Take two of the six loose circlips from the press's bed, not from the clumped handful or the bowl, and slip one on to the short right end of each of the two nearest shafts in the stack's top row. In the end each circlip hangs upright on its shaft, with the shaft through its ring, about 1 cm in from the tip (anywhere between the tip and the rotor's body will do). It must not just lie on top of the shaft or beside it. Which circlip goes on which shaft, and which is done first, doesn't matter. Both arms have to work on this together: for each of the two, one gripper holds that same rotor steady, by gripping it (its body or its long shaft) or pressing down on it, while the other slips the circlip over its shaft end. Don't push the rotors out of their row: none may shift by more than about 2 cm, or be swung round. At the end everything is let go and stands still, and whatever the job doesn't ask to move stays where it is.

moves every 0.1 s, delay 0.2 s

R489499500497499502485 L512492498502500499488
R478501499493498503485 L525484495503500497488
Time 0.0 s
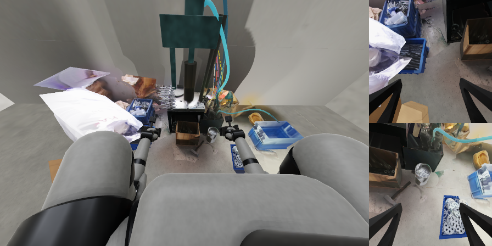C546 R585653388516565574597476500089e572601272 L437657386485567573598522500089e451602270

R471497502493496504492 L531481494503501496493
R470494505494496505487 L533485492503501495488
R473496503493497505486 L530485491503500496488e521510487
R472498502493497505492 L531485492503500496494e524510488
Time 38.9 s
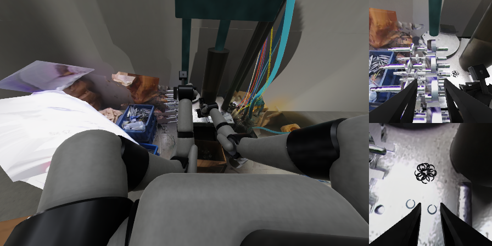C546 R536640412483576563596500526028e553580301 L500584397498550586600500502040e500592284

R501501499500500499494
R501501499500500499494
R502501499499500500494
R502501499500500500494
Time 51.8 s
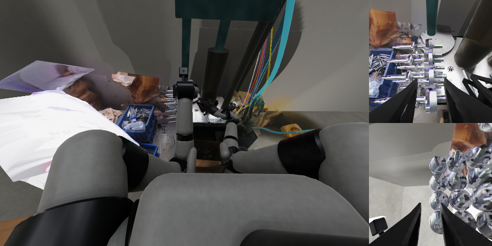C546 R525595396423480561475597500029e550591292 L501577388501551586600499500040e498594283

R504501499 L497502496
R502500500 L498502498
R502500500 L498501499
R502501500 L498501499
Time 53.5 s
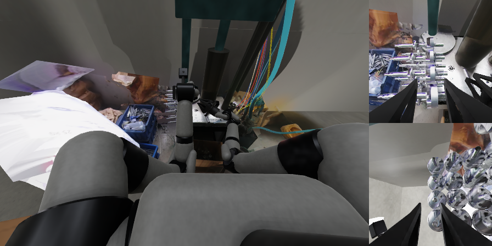C546 R527596396423482562476597499029e552592291 L500577386499550586600500501040e498595281

hold
hold
hold
hold
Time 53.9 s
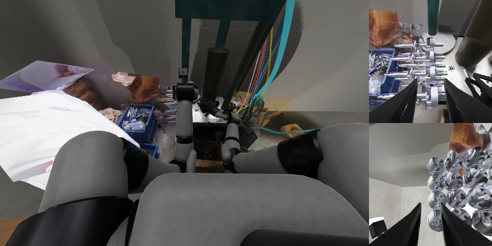C546 R527596396423482562476597499029e552592291 L500577386499550586600500501040e498595281

done
